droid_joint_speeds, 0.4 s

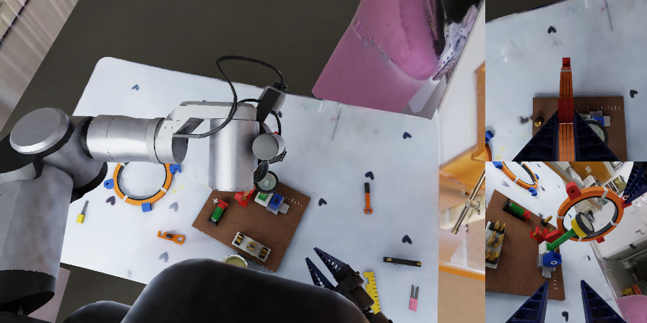R joints -10 -81 80 -122 111 42 5, 236 -153 172, 64 72 -27, 62 -28 74, 35. L joints -78 39 -58 -108 52 88 23, 449 9 265, 50 -14 -85, -27 -96 0, 16. Camera 140 -12 915, 36 8 -93, 23 -97 0

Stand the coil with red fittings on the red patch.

[0.00, 0.00, 0.00, 0.00, 0.00, 0.00, 0.00, 0.66, 0.06, 0.06, -0.03, -0.22, -0.13, 0.03, -0.14, 1.00]
